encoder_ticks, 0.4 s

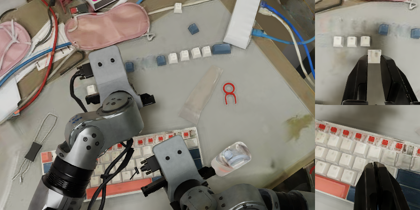R joints -22 -32 49 -39 73 32 -71, 208 -44 42, 67 16 -73, 15 -99 -9, 0. L joints -61 11 -33 14 -91 43 73, 354 -12 63, 57 -10 -82, -3 -99 10, 15. Camera 118 -5 715, 27 -9 -96, -31 -95 0
1799,1681,2601,1599,2881,2411,1245,0,1352,2178,1669,2213,1017,2540,2877,15

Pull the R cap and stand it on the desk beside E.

1796,1678,2599,1601,2901,2421,1236,0,1300,2133,1643,2356,1079,2494,2789,0
